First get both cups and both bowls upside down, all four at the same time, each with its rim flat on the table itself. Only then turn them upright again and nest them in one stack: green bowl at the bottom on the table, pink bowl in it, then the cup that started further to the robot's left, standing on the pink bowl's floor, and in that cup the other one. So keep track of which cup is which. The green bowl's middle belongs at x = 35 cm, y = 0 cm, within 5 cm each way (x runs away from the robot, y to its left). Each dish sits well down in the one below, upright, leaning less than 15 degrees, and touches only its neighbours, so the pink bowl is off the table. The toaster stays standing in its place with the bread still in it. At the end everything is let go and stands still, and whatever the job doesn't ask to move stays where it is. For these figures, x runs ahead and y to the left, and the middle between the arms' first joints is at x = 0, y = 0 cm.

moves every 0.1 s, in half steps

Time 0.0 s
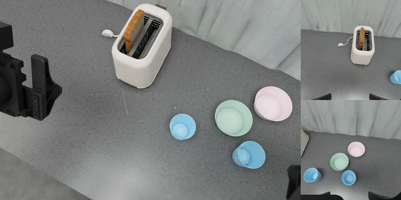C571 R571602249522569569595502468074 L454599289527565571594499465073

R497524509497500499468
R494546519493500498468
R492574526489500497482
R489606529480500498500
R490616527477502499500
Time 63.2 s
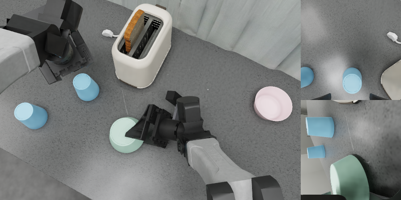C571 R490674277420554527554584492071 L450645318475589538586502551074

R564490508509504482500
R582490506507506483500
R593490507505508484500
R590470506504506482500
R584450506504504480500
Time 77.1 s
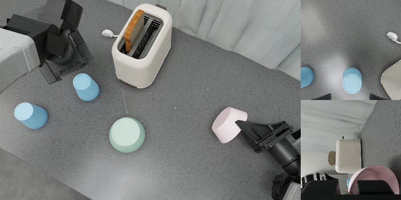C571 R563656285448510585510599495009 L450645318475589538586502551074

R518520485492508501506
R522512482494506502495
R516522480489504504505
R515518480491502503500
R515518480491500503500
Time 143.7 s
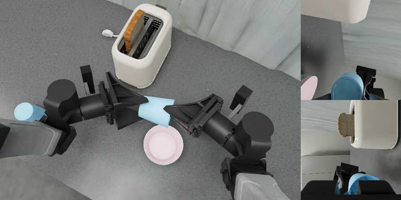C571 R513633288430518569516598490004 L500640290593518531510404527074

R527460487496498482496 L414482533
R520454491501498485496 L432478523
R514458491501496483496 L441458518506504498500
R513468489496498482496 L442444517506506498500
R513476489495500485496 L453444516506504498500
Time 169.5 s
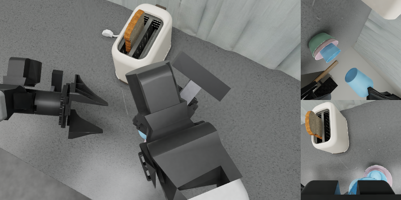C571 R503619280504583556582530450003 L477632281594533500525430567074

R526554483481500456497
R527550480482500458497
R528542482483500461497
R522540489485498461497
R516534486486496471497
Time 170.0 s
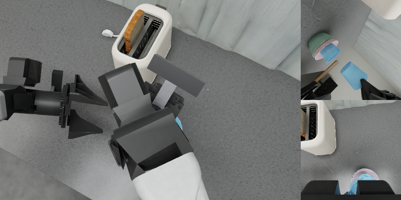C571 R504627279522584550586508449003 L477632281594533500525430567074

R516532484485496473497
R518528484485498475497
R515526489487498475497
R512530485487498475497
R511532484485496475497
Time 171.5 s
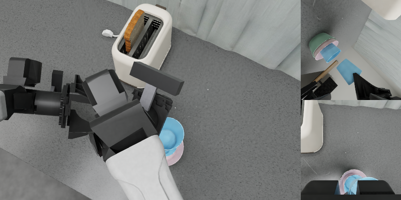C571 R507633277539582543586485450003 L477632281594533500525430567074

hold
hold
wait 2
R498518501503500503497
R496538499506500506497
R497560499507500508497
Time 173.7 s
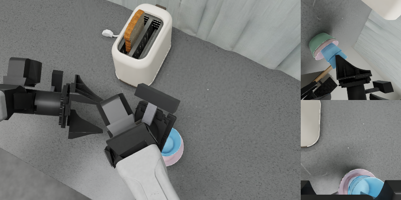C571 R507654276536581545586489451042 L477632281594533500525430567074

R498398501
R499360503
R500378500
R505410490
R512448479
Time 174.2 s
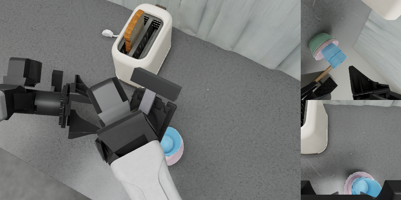C571 R505640279535581548587492451042 L477632281594533500525430567074

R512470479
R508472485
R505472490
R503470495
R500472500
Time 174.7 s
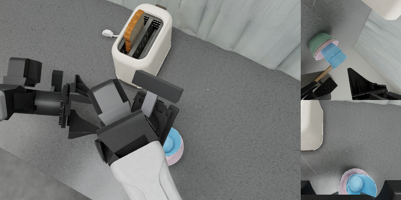C571 R506639276537582544586488451042 L477632281594534500525430567074

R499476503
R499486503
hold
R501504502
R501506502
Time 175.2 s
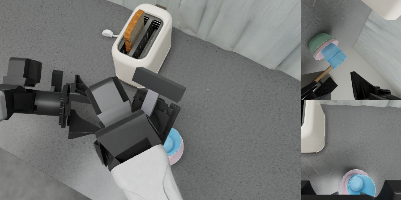C571 R506635277536581546586491450042 L477632281594534500525430567074

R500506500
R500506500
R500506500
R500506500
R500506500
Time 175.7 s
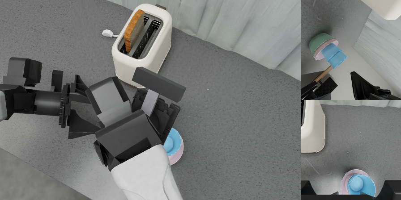C571 R506635277536581546586491450042 L477632281594534500525430567074

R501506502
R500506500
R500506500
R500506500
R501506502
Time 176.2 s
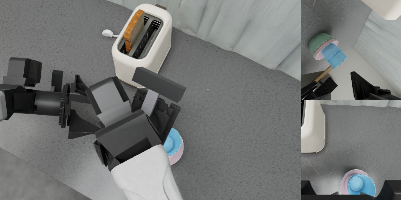C571 R506635277536581546586491450042 L477632281594534500525430567074

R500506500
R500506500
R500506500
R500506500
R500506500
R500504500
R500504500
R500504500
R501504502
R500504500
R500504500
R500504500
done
